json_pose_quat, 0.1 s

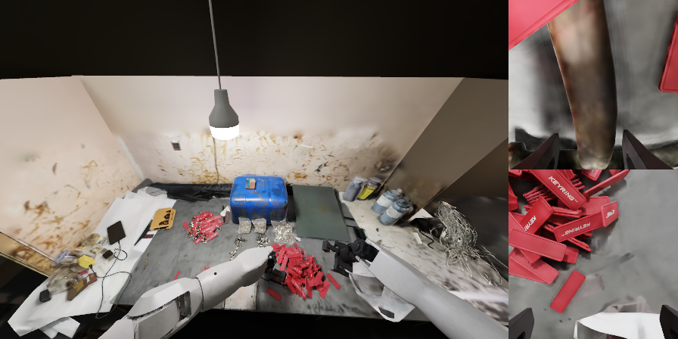R 468 -341 159, 22 17 -96, 89 -43 13, 89. L 459 -3 20, 1 0 -100, -88 47 -1, 46. Base. Camera 153 61 940, 81 0 -58, 0 -100 0
{"right": {"position": [0.468, -0.341, 0.159], "rotation": [0.012, -0.835, -0.531, -0.142], "gripper": 0.089}, "left": {"position": [0.459, -0.003, 0.020], "rotation": [0.006, -0.516, 0.857, -0.001], "gripper": 0.046}, "base": [0.000, 0.000, 0.000]}

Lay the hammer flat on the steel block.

{"right": {"rotation": [0.012, -0.835, -0.531, -0.143]}, "left": {"position": [0.459, -0.004, 0.016], "rotation": [0.006, -0.516, 0.857, 0.000]}}
